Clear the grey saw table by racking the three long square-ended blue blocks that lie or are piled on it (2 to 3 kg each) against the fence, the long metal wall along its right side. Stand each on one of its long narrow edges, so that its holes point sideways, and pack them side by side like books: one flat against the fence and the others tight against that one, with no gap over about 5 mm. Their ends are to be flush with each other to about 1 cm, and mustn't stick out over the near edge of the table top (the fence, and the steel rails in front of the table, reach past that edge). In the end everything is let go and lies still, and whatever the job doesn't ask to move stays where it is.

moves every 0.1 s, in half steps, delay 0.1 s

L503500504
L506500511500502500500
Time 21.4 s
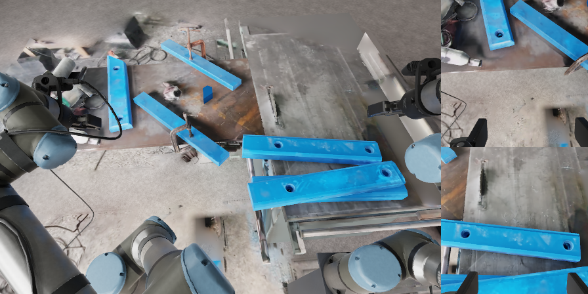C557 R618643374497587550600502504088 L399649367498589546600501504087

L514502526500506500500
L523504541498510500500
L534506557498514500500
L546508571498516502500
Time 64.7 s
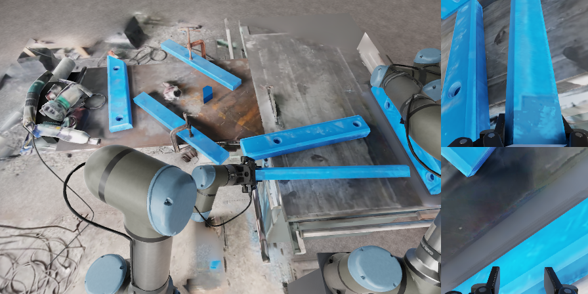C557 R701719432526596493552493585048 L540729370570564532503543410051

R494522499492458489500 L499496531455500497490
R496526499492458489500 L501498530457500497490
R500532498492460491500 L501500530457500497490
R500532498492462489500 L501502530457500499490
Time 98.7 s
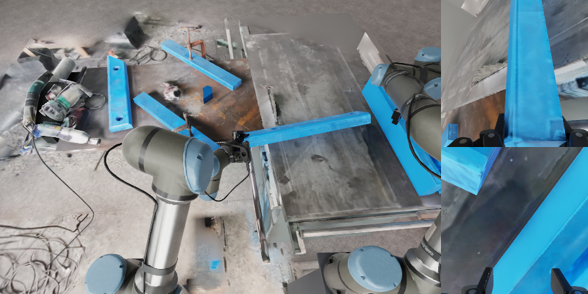C557 R694718430518598492575492566061 L531732415555550567516572433051

R481496497492462489500 L494486527458500489490
R486498498494462491500 L494488527458500489490
R486500498494464491500 L495490529458500489490
R488504498494464491500 L495492529458500489490
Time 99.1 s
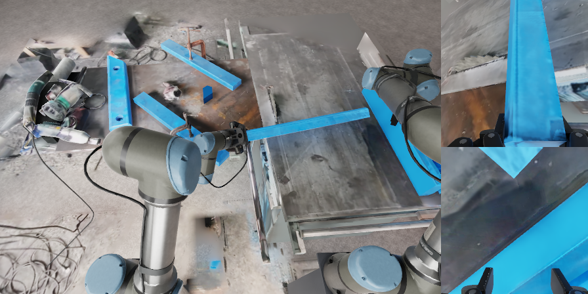C557 R691718430526596493554492584061 L529730420559564549521546414051

R488510498492460491500 L495494529458500489490
R494518499492458491500 L492496528457500487490
R496524501492458491500 L492498528455500487490
R500528500492462489500 L492500528458500489490
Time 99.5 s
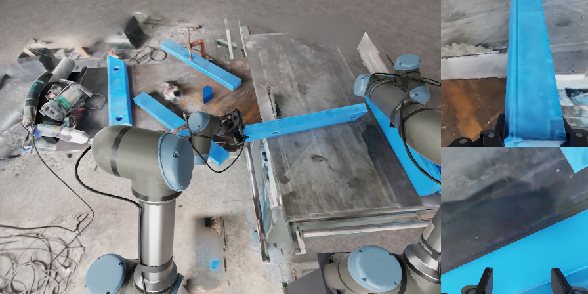C557 R689721430532595495534493594061 L528730424563570533523524406051

R500528500492462491500 L494504527458500489490
R502518500495474493500 L497504517472500492490
R502522498495474495500 L499502506487500496490
R500524500495472493500
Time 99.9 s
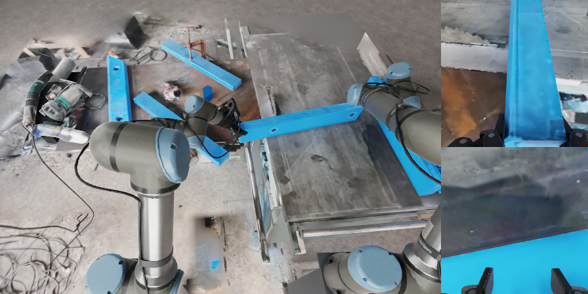C557 R689726430538592499512496599061 L527731429567572517524501403051

R500524500495476495500
R502524500495480495500
R504526499495482495500
R504526497495480495500
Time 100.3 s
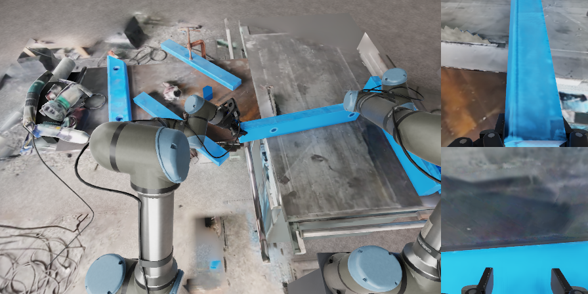C557 R689730430541591502499499600061 L527731429567572517524501403051

R504526499498490498500
R506528499
R508532499500498500500
R506526499
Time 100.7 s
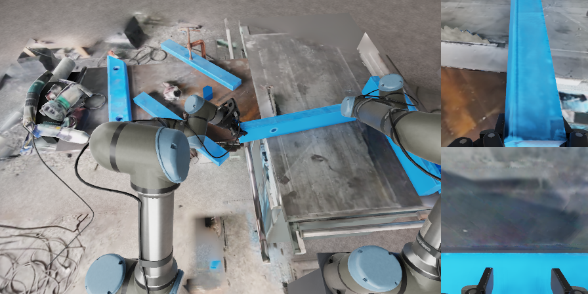C557 R690735430542591503493500600061 L527731428567572517524501403051

R508526499
R510528498
R512530498
R508522499
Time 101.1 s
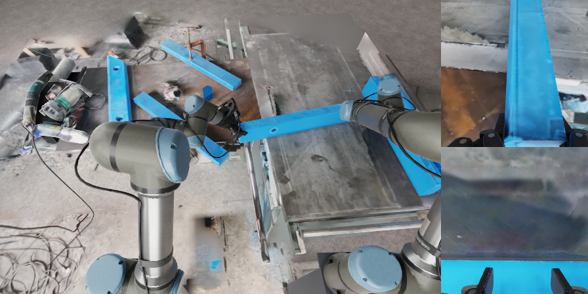C557 R691739430542591504492500600061 L527731428567572517524501403051

R512518500
R516514499
R514512500
R514504502
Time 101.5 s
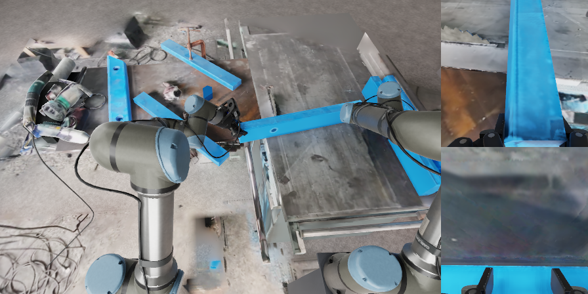C557 R693743430542591503492500600061 L527731428567572517524501403051

R516502501
R516500501
R514500500
R514498502
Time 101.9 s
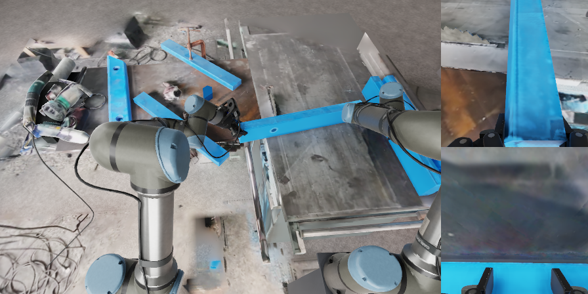C557 R696743430542591503491500600061 L527731428567572517524501403051

R516498499
R516498499
R514500500
R516500499
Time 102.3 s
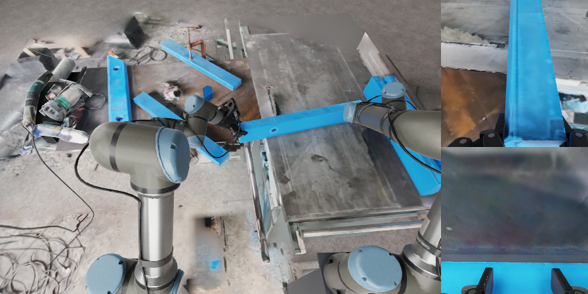C557 R698743431542591503491500600061 L527731428567572517524501403051

R512500500
R512498500
R512498500
R512498500
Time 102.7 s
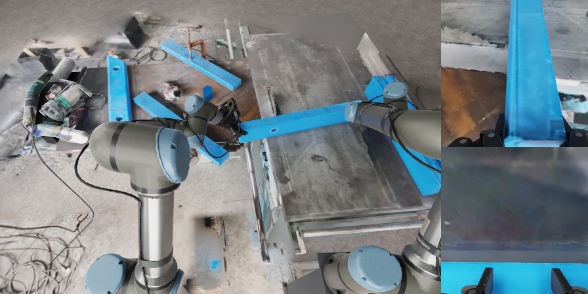C557 R700743431542591503491500600062 L527731428567572517524501403051

R512500498
R510500500
R510500498
R506498499
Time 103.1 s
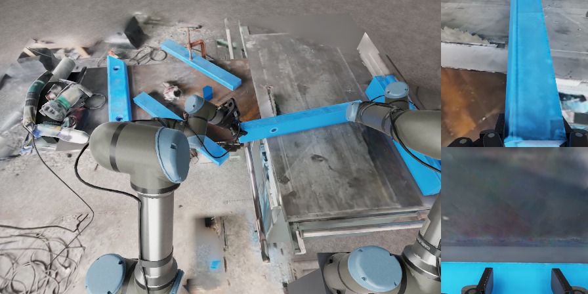C557 R701743431542591503491500600062 L527731428567572517524501403051

R506498499
R508498499
R510498498
R510500498
R510500500
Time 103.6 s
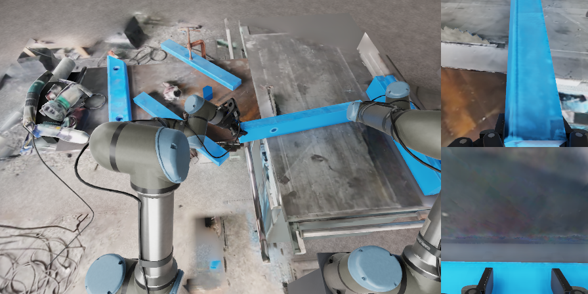C557 R702743431542591503491500600062 L527731428567572517524501403051

R508500501
R508498499
R508498499
R510500498
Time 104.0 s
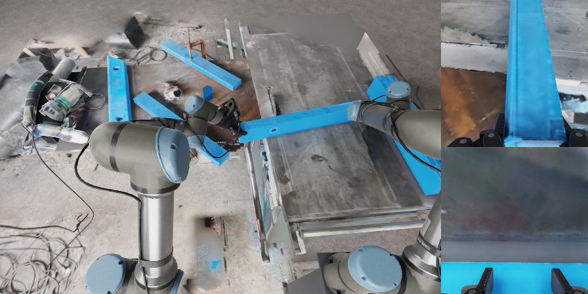C557 R702743431542591503491500600062 L527731428567572517524501403051

R508500499
R506500499
R506498499
R506498499
R506498497
R506498497
R506498497
R506498497
R506498497
R506498497
R506498497
R506498497
R506498497
R463478510501498504500
R357430530503494516500
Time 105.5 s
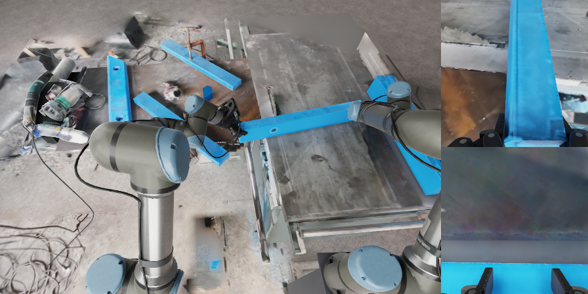C557 R703743431542591503491500600062 L527731428567572517524501403051

R226372533503488532500
R282396520504490524500
R265388488500488526500
R269392461496490527500
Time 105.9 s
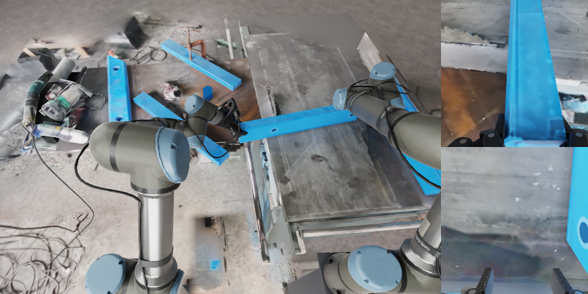C557 R666726435528596507486497599061 L527731428567572517524501403051

R298404464498492525500
R389444468498496514500
R465482485
R472484488
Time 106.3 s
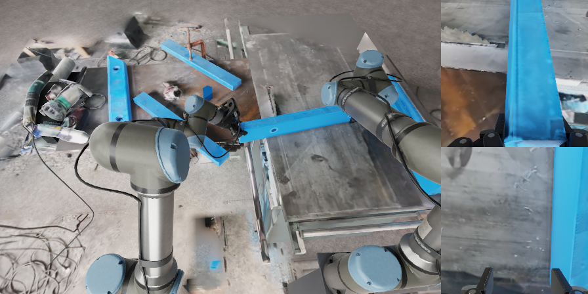C557 R635712430515599506482497598061 L527731428567572517524501403051

hold
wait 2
R453502524499498504500
R341510571493494517500
R235518604488492526500
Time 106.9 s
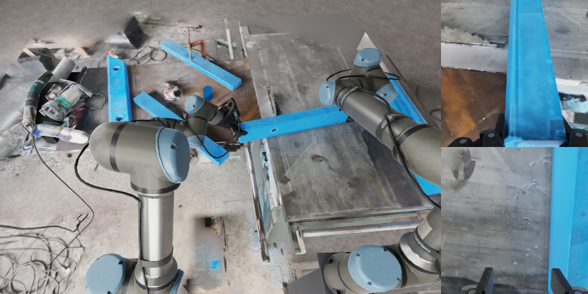C557 R629711432513599505481497598061 L527731428567572517524501403051

R301514571491494520500
R360512539494496513500
R449506510497498505500
R457502511
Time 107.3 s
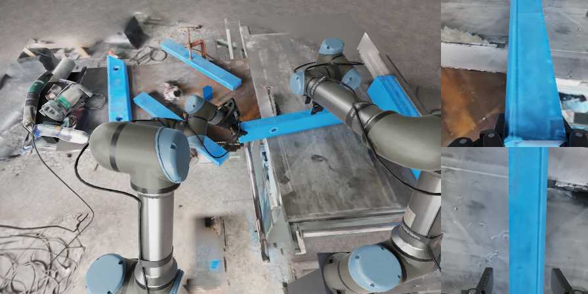C557 R595714444501600501477500597061 L527731428567572517524501403051

hold
hold
hold
R500512500500500500516 L500500500500500500525
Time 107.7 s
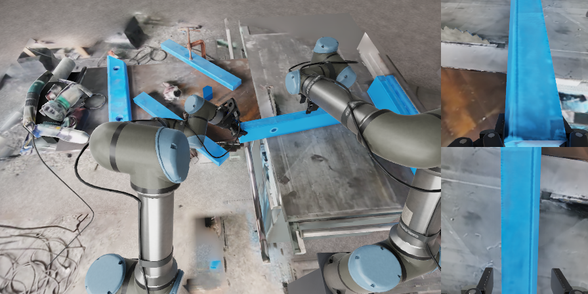C557 R593714444500600500477500597061 L527731428567572517524501403051

R498524500500500500516 L500500500500500500525
R498534498500500500516 L500500500500500500525
R498526498 L500502500498500500520
R498526498 L491496497498500500508
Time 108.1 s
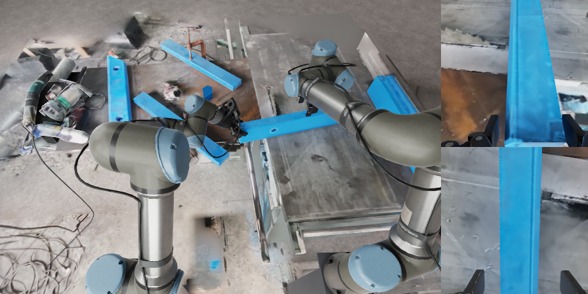C557 R593718444500600500477500597078 L527731429567572517524501403076

R498526500 L483486497
R498532498 L477478494
R500528498 L481482495
R500528498 L481484493
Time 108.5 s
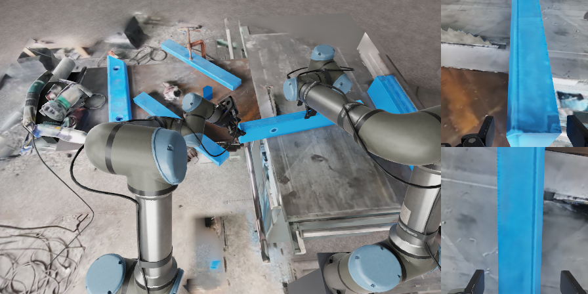C557 R592722444500600500477500597078 L525728428567572517524501403075

R500528500 L479482495
R500530500 L477480494
R500528498 L479482495
R500526498 L483486493
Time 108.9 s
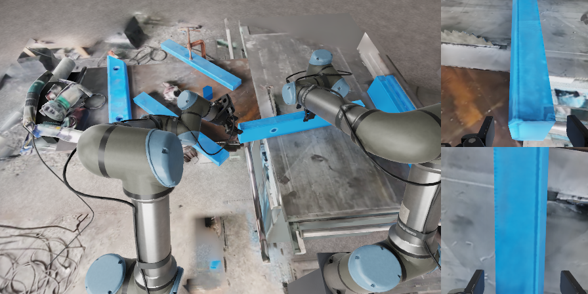C557 R592727444500600500477500597078 L521724427567572517524501403075

R500522498 L483488495
R500522500 L485488494
R500520500 L485488496
R500518500 L487490496
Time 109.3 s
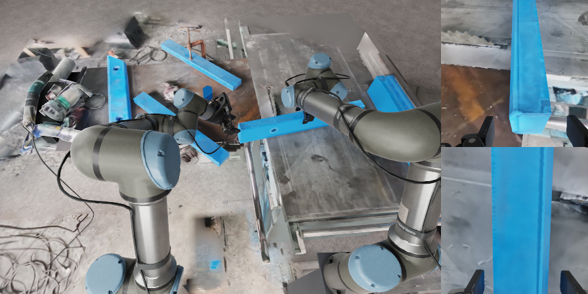C557 R592731444500600500477500597078 L519721427567572517524501403075

R500516498 L489492496
R500512498 L491496497
R500508498 L491496497
L491496497
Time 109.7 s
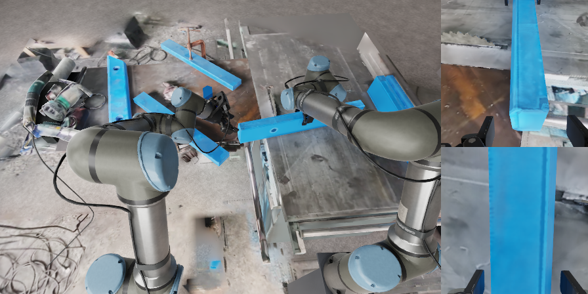C557 R592733444500600500477500597078 L517719426567572517524501403075

L491494497
L493496497
L493496497
L493498497
